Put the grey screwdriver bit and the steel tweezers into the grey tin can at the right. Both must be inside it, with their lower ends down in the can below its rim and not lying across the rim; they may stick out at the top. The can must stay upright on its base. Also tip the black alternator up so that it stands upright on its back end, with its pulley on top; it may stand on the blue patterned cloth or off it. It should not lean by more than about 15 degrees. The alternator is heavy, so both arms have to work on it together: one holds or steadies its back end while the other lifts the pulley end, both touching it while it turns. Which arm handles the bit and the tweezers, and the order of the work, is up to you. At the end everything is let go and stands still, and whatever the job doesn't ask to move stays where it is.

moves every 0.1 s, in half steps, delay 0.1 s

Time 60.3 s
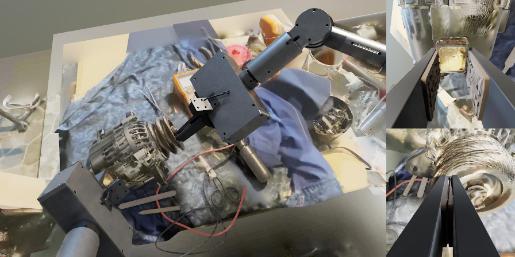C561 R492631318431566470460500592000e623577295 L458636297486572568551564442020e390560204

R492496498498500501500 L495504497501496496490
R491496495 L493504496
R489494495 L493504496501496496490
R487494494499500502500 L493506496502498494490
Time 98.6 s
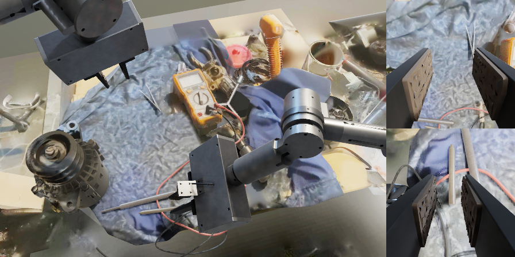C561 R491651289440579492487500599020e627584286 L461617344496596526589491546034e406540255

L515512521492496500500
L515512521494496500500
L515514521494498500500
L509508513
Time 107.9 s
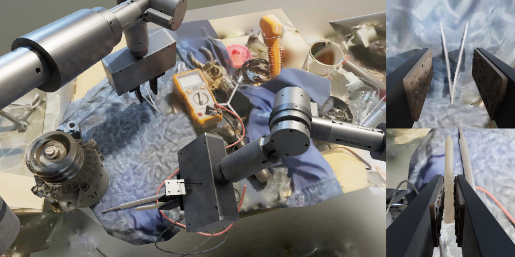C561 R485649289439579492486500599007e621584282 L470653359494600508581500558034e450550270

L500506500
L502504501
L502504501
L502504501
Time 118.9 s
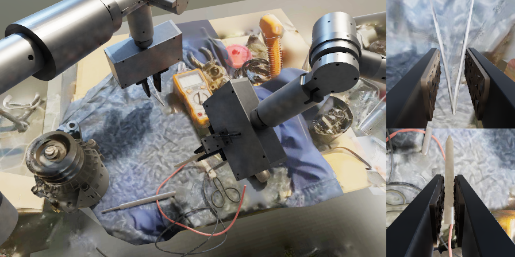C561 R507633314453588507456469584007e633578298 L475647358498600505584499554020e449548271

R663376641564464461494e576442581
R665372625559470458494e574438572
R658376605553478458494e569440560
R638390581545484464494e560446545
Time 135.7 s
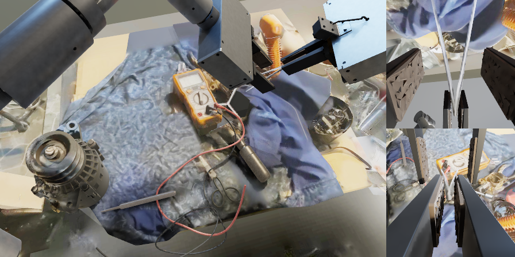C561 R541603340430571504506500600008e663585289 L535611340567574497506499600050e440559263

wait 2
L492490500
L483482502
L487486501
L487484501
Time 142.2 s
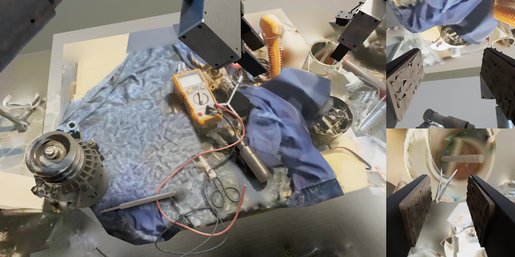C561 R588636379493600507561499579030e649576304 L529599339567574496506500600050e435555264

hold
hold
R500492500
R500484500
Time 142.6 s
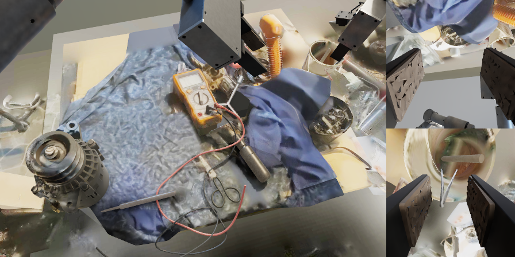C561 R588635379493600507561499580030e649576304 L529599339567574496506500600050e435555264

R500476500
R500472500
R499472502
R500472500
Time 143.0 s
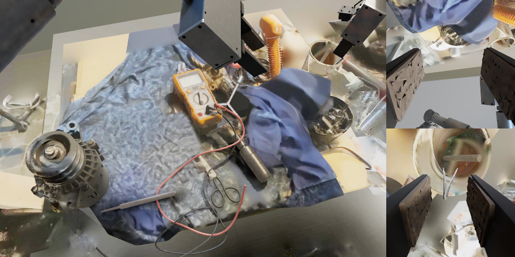C561 R588631378493600506560499580030e649575305 L529599339567574496506500600050e435555264

R500472500
R499474502
R499474502
R500472500
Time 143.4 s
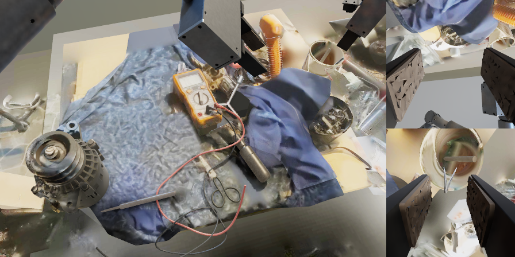C561 R588625378493600506560499580030e649573306 L529599339567574496506500600050e435555264

R500472500
R500472500
R500472500
R500472500
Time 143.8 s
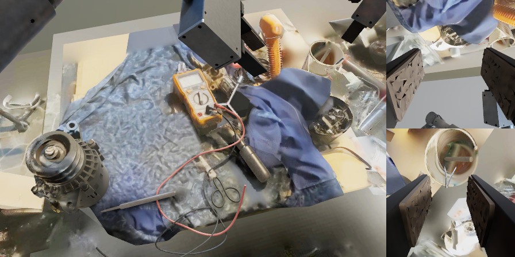C561 R588619378493600506560499580030e649572308 L529599339567574496506500600050e435555264

R499474502
R499486502
hold
hold
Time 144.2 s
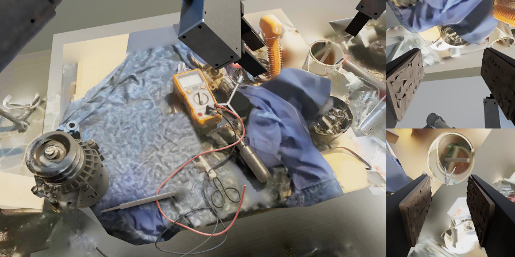C561 R588615379493600507560499580030e648571309 L529599339567574496506500600050e435555264

hold
hold
hold
hold
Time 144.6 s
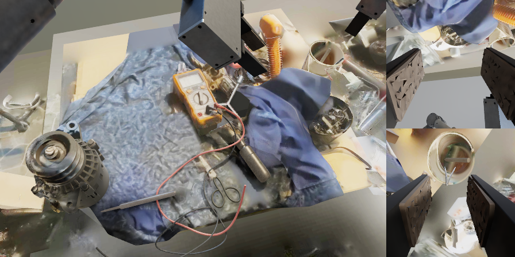C561 R588615379493600507560499580030e648571309 L529599339567574496506500600050e435555264

hold
hold
hold
hold
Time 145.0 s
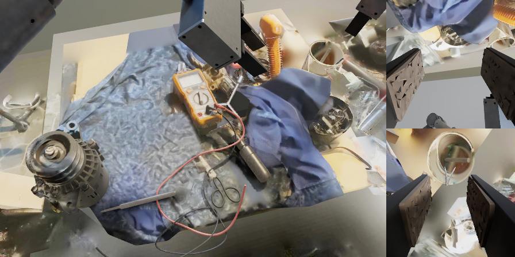C561 R588615379493600507560499580030e649571309 L529599339567574496506500600050e435555264

hold
hold
hold
hold
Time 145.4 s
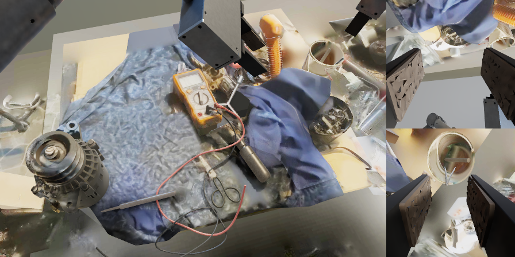C561 R588615379493600507560499580030e649571309 L529599339567574496506500600050e435555264

done
